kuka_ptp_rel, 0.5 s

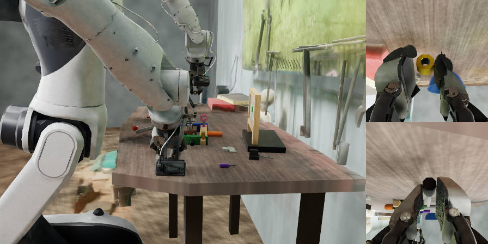R joints 24 -7 -60 -111 127 33 -9, 262 -283 35, 6 49 -87, -99 13 1, 14. L joints -41 -78 87 -92 14 -30 -15, 424 359 124, 2 26 -97, -100 4 0, 18. Camera 214 -1083 336, 10 97 -24, 99 -11 0

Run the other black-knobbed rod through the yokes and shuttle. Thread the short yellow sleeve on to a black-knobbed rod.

R: PTP_REL {A1 -3.40, A2 -7.37, A3 1.18, A4 2.01, A5 6.22, A6 -5.96, A7 0.60}
R: GRIP(0.0)
L: PTP_REL {A1 -1.44, A2 -5.62, A3 -4.90, A4 -4.44, A5 -7.23, A6 2.56, A7 -4.95}
L: GRIP(0.0)
